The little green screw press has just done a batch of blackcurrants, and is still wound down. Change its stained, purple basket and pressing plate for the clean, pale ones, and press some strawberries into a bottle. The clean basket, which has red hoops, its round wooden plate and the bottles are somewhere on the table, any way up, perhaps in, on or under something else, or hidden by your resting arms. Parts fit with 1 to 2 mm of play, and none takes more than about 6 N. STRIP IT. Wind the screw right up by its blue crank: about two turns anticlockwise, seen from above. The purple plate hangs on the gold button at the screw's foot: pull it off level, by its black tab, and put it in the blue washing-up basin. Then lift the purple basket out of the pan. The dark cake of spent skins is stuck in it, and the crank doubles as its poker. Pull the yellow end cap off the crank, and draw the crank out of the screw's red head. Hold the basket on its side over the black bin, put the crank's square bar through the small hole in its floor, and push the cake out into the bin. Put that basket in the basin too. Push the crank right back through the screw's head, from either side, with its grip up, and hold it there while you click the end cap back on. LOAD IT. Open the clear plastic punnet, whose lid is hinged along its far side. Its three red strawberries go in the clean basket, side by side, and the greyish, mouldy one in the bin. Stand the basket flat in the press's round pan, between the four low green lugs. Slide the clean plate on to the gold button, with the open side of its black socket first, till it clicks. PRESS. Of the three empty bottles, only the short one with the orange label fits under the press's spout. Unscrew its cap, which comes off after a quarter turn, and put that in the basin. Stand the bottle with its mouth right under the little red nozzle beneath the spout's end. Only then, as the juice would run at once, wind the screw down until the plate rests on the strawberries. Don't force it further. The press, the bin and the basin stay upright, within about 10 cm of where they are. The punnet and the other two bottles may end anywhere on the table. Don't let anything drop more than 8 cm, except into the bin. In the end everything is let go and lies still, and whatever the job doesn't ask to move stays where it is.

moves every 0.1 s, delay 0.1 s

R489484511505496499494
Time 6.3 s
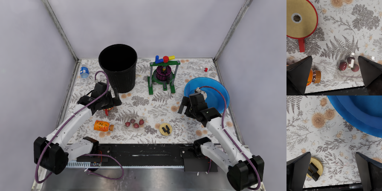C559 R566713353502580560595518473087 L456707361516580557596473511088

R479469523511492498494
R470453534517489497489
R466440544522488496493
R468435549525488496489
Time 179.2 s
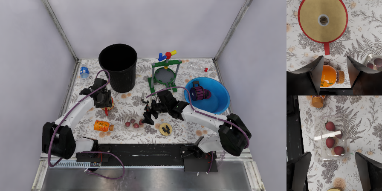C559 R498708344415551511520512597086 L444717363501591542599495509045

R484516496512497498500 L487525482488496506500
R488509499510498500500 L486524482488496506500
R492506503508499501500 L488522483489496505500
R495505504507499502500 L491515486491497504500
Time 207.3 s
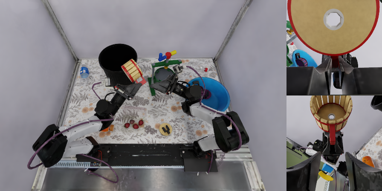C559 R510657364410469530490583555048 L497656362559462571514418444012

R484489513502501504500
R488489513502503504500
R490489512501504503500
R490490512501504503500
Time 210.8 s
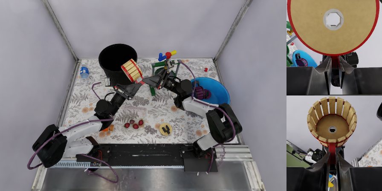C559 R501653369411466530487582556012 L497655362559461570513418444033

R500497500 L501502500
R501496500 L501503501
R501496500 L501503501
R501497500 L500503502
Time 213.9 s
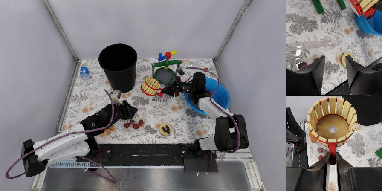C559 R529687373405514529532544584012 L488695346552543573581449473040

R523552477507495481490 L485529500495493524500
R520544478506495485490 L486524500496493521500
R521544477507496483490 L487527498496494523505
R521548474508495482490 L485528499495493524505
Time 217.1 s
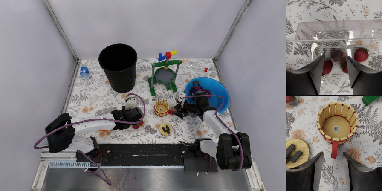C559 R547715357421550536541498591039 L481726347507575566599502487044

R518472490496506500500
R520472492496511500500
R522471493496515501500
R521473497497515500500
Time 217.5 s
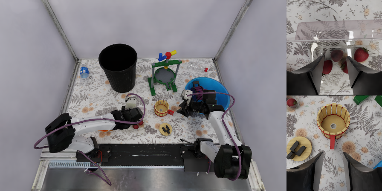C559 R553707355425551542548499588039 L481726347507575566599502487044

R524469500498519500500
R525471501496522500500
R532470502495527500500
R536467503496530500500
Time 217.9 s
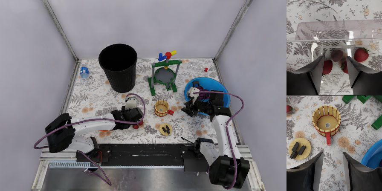C559 R559698355432549555562499578039 L481726347507575566599502487044

R536466503497531500500
R536468502496531500500
R536468502496532500500
R538467503496532500500
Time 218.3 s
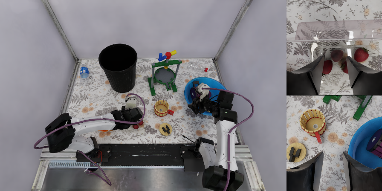C559 R568688356448549570580498560039 L481726347507575566599502487044

R529476502497525500500
R529479501496524500500
R526481500497522500500
R528478501498523500500
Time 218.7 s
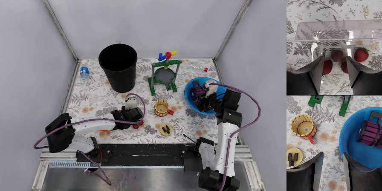C559 R574683356462551577590500544039 L481726347507575566599502487044

R523480502499519499500
R521483501499517499500
R519484501499516499500
R519484501500515499500
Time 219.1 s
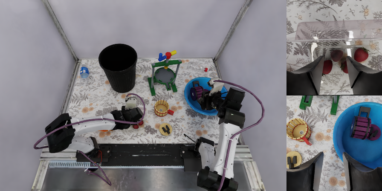C559 R578679356470551581594500534039 L481726347507575566599502487044

R519484501500515499500
R519485501500514499500
R518485501500514499500
R518485502501513499500
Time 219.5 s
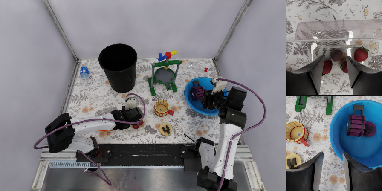C559 R581676356477552583596500526039 L481726347507575566599502487044

R517487502501512499500
R515489502501511499500
R513490502501509499500
R511490502501508499500
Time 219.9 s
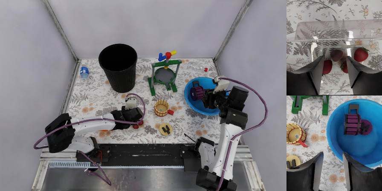C559 R582676356481552583597500522039 L481726347507575566599502487044

R510490502501507499500
R510490502501507499500
R509491502501506499500
R506495501501504499500
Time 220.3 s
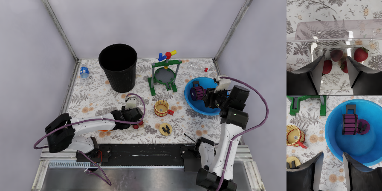C559 R584673356485551584598500518039 L481726347507575566599502487044

R504499501
R501500500
hold
hold
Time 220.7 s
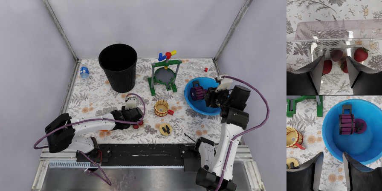C559 R585673356487552585599499515039 L481726347507575566599502487044

hold
L502509500
L504518500
L504524501499500500494
L504527501499500501494
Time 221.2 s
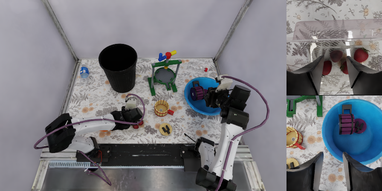C559 R585673356487552585599499515039 L482729346508575566599502487043

L504519501499500500495
L505514501
L504513502
L503515501
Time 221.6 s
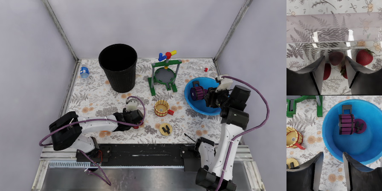C559 R585673356487551585599499515039 L482733347508575566599501486039

L501517500
L501514500
L502513501
L501513501
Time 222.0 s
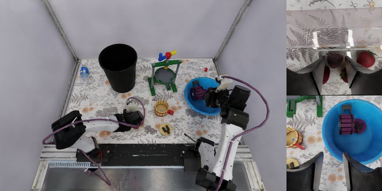C559 R585673356487551585599499515039 L483736347508575566599501486039

L500514500
L500511499
L500508500
L500506500
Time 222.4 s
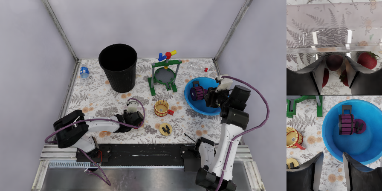C559 R585673356487551585599499515039 L483738347509575566599500486039

L499506500
L499507499
L498507499
L498506499
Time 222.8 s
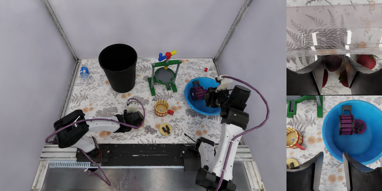C559 R585673357487551585599499516039 L483738347509575566599500486039

L498504498
L497504498
L497503498
L496503498
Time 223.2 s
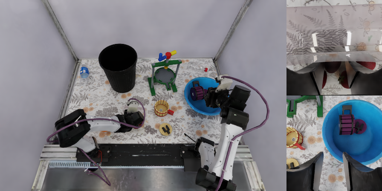C559 R585673356487551585599499516039 L484739347509575566599500486039

L496503498
L497503498
L497502498
L497502498
L497502498
L498502498
L498502499
L498502499
L498501499
L498501499
L498501499
L498501499
L498501498
L498501499
L498501499
L498501499500500501495
L498501499500500501495
L498501499500500501495
L498502499500500501495
L499501499500500501495
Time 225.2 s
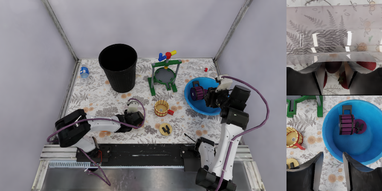C559 R585673356487551585599499516039 L483739347509574566599500487034

L499501499499500501495
L498501499499500501495
L498501499499500501495
L499501498499500501495
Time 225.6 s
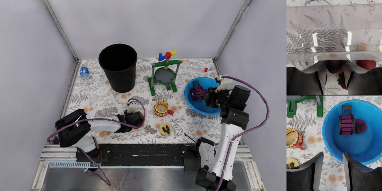C559 R585673356487551585599499516039 L484739347509574566599500487029

L499501499499500501495
L499501499500500501495
L499501499500500501495
L498501499500500501495
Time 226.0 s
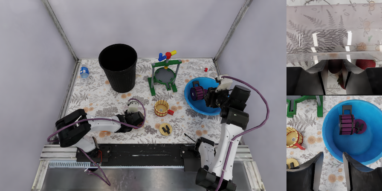C559 R585673356487551585599499516039 L484739347509574566599500487023

L498501499500500501495
L498501499499500501495
L498501499499500501495
L498501499500500501495
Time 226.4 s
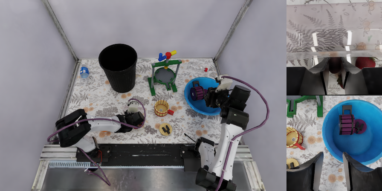C559 R585673356487551585599499516039 L484739347509574566599500487020

L498501499500500501495
L498501499500500501509
L498501500
L498501500
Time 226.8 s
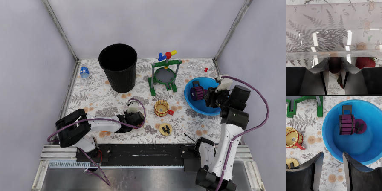C559 R585673356487551585599499516039 L484739347509574566599500487020

L498501499
L498501499
L498501499
L498501500
L498501500
L498501500
L498501500
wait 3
L499491499
L499482499
L498461499499500500500
L500441500499499498500
L504420502498495491500
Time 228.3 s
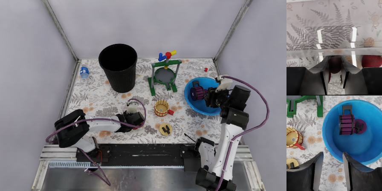C559 R585673356487551585599499516039 L479738344501578562599509487020

L517427509502495485500
L515423509501491481500
L507425509498488481500
L505413512497486479500
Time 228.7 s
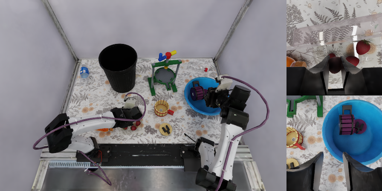C559 R585673356487551585599499516039 L475721342496583556599511490020

L511424515501488478500
L508426523505490479500
L504430529506491482500
L503423546509491482500
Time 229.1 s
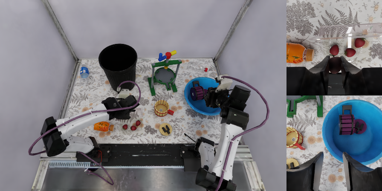C559 R585673356487551585599499516039 L471705344495587550600504502020

L511433543512495482500
L509438548514498485500
L507441552515500488500
L510445549515500488500
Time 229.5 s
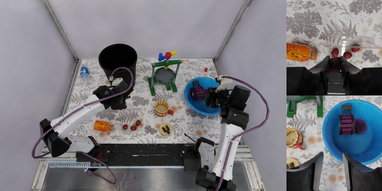C559 R585673356487551585599499516039 L468692353495586550600500509020

L509436558519500487500
L507434560520501487500
L508440554520500487500
L506435560522500487500
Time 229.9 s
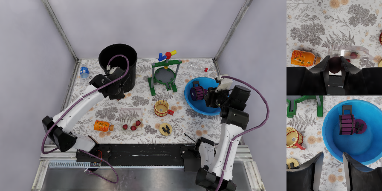C559 R585673356487551585599499516039 L466683366495584554599498513020

L505431561522501488500
L507435555522501488500
L503430561523499489500
L502437555522500491500
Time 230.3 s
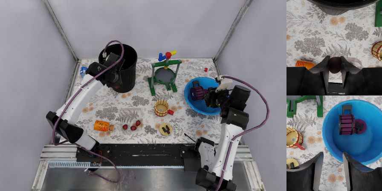C559 R585673356487551585599499516039 L464675376496582557599496513020

L505441549522501490500
L502444550522500491500
L501444548522501491500
L503444545522500491500
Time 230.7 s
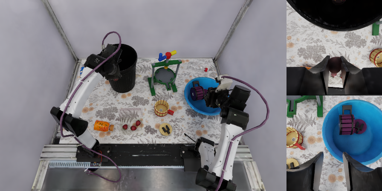C559 R585673356487551585599499516039 L463669386496580560599495514020

L504450538521500491500
L503459539520501493500
L502463550521501495500
L500465563523501496500
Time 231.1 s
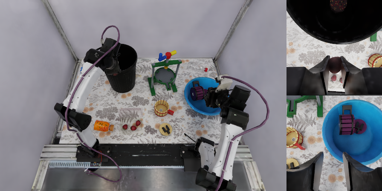C559 R585673356487551585599499516039 L462668392495579561599496514020

L502474566523501497500
L505480564524502498500
L507481559524503498500
L506484553522502498500
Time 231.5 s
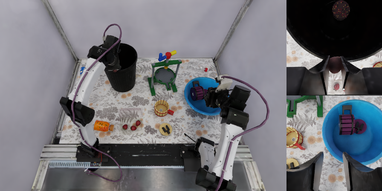C559 R585673356487551585599499516039 L461671402493577563599499511020

L504492551519501498500
L504498548516500499500
L504498546516500499500
L503492539515500499500
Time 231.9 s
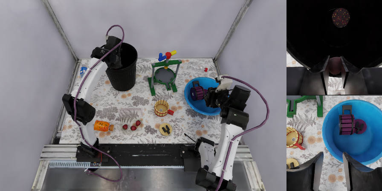C559 R585673356487551585599499516039 L461677408492575565600502509020

L502484533516499498500
L501479531516499497500
L501480530516499497500
L500482529515498497500
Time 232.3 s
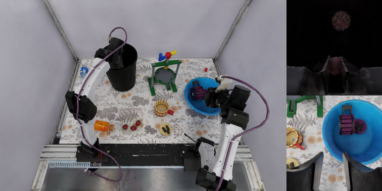C559 R585673356487551585599499516039 L462681412492575566600505507020

L500483529515498497500
L500482529515498497500
L500480527514498497500
L500478525514498497500
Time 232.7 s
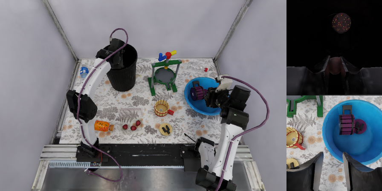C559 R585673356487551585599499516039 L462683414491574567600506508019

L501476523514499496500
L501474522514499496500
L501473522515499495500
L502473522515498495500
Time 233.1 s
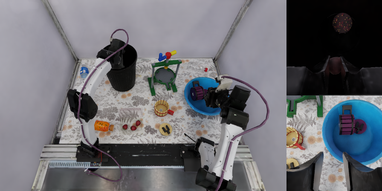C559 R585673356487551585599499516039 L462684414490574566600507507019

L502473521514498495500
L502473519514498495500
L503474519513499495500
L504475517513499496500
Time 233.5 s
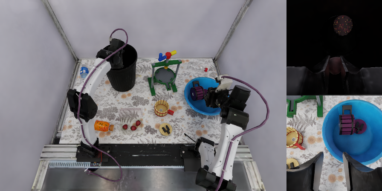C559 R585673356487551585599499516039 L461683416490573568599506508019

L504477514511500496500
L504479510509500497500
L503483506507500498500
L502486503505500498500
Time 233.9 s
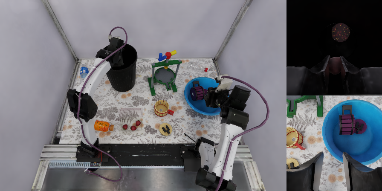C559 R585673356487551585599499516039 L462681420491568572600503509019

L501488501504500499500
L501491499
L501495499
hold
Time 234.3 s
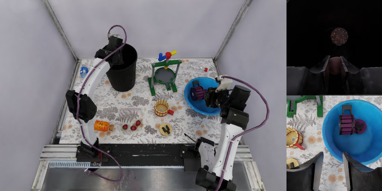C559 R585673356487551585599499516039 L462677420492565575600501510019

L501503499
L501503499
L501503499
L501503499
L501503499
L501502499
L501502499
L501502499
L501502500
L501502500499500500526
L500502500499500500526
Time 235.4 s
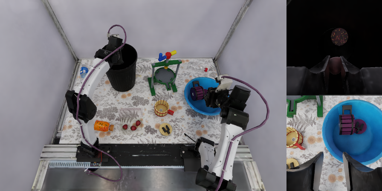C559 R585673356487551585599499516039 L462677420492565575600501510025

L500502500499500500520
L500502500
L501503500
L501503500
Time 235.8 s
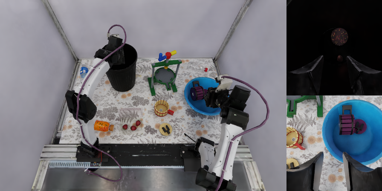C559 R585673356487551585599499516039 L462677420492565575600501510045

L501504500
L500503500
L500503500
L501503500
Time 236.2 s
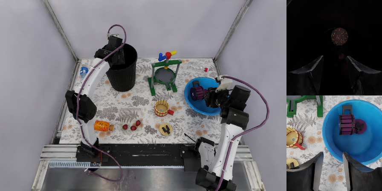C559 R585673356487551585599499516039 L462677420492565575600502510045

L501503500
L501503501
L500503501
L500503501
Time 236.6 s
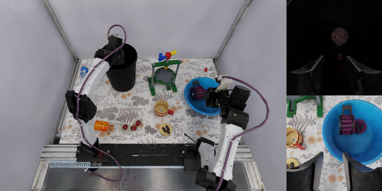C559 R585673356487551585599499516039 L462677420492565575600502510045

L500502501
L503485486499506501500
L505468471499511502500
L508455455498515502500
L511444442499517501500
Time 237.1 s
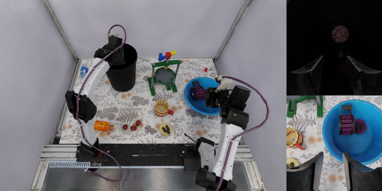C559 R585673356487551585599499516039 L462676417493567574600504506045

L508450451501514499500
L508464451500511497500
L510482453498508495500
L513496450495508495500
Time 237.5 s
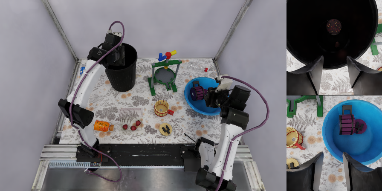C559 R585673356487551585599499516039 L465662404503566575600503493045

L511503460495506496500
L513507460494504493500
L514510461494502491500
L516516455493501490500
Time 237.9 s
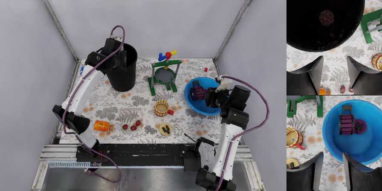C559 R585673356487551585599499516039 L470663393509570571599500487045

L513510464495501491500
L516508465496501490500
L516509466497500488500
L518516460495500488500
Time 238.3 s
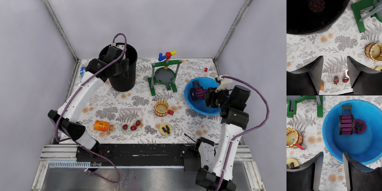C559 R585673356487551585599499516039 L474667382515573567599493485045

L516511469497500489500
L516508470498499489500
L516511471498498489500
L517518464496498489500
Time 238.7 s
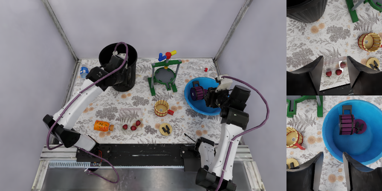C559 R585673356487551585599499516039 L479672372521575563598486484045

L513513472497499491500
L509514475497497493500
L507519475497496495500
L506528469496496497500
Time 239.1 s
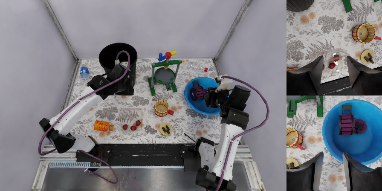C559 R585673356487551585599499516039 L482677363525577559597481484045

L504522475497497498500
L499523480498495501500
L494526483499493503500
L491536478498493507500
